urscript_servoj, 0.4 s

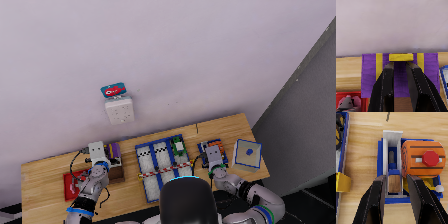R joints -28 -50 61 -1 70 12 -36, 301 -142 56, 71 8 -70, 21 -97 9, 25. L joints -13 57 -17 -6 -74 26 26, 324 273 144, 78 11 -61, 15 -99 0, 13. Camera -32 31 1159, 44 -1 -90, -5 -100 -1
servoj([-0.4867, -0.8770, 1.0588, -0.0135, 1.2238, 0.2104, -0.6369]) # right
rq_move(175) # right
servoj([-0.2185, 0.9879, -0.2922, -0.0993, -1.2884, 0.4498, 0.4581]) # left
rq_move(212) # left

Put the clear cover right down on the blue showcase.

servoj([-0.4466, -1.0353, 1.0139, -0.2529, 1.3128, 0.2363, -0.7383]) # right
rq_move(168) # right
servoj([-0.0997, 1.0691, -0.2500, -0.2783, -1.3309, 0.4540, 0.4998]) # left
rq_move(203) # left
